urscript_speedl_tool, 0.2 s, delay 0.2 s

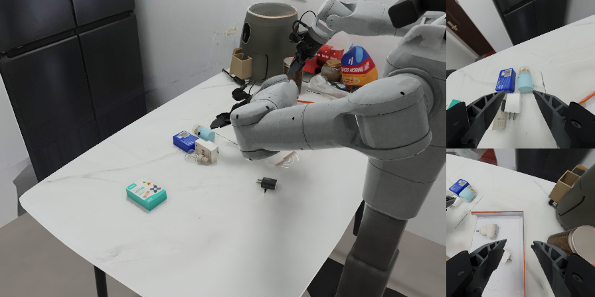R 248 651 1354, -48 87 15, 29 0 96, 52. L -11 736 1125, -69 64 33, 64 33 70, 53. Camera 817, 0 59 81, 100 0 0

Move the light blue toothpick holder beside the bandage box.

speedl(in_tool([0.000, 0.000, 0.000, 0.00, 0.00, 0.00]), a=5) # right
rq_move(82) # right
speedl(in_tool([0.000, -0.008, 0.005, 0.00, 0.00, 0.00]), a=5) # left
rq_move(81) # left
